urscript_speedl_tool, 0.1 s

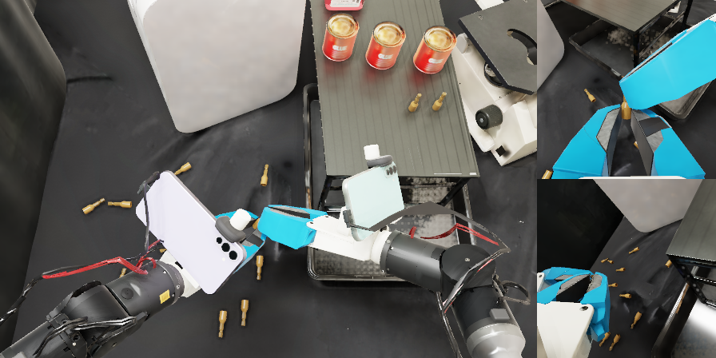R 13 707 245, -76 47 45, 64 65 42, 6. L -8 729 234, 55 64 54, 67 5 -74, 11. Camera 886, 1 92 40, 100 -2 0

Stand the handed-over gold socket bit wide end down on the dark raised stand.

speedl(in_tool([0.000, 0.000, 0.000, 0.00, 0.00, 0.00]), a=5) # right
rq_move(255) # right
speedl(in_tool([0.000, 0.000, 0.000, 0.00, 0.00, 0.00]), a=5) # left
rq_move(208) # left
